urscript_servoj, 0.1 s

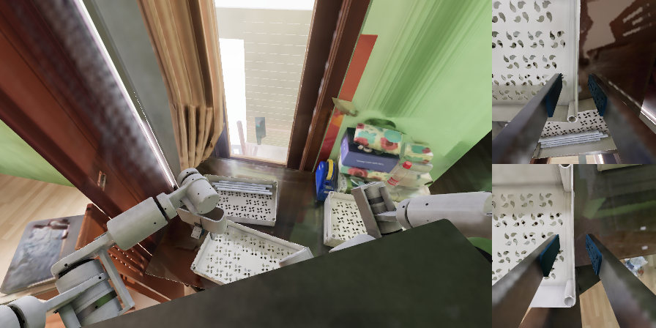R joints -60 92 -3 -107 15 120 132, 165 -204 111, 29 -21 -93, -58 -81 0, 36. L joints -123 -114 156 -55 -23 92 150, 392 56 115, -4 2 -100, 59 81 -1, 36. Torso joints 329. Base. Head -16 52. Camera 59 -16 853, 63 -15 -76, -26 -97 -3
servoj([-1.0511, 1.6079, -0.0556, -1.8680, 0.2675, 2.0947, 2.3058]) # right
rq_move(158) # right
servoj([-2.1535, -1.9877, 2.7184, -0.9583, -0.3966, 1.5994, 2.6149]) # left
rq_move(157) # left
set_torso([0.329])
set_base([0.000, 0.000, 0.0000])
set_head([-0.2778, 0.9086])

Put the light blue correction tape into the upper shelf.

servoj([-0.9345, 1.5607, -0.0142, -1.9825, 0.3982, 2.1625, 2.3297]) # right
rq_move(82) # right
servoj([-2.1753, -1.9835, 2.7094, -1.0356, -0.4152, 1.6786, 2.5930]) # left
rq_move(158) # left
set_base([0.000, 0.000, -0.0004])
set_head([-0.2773, 0.9072])
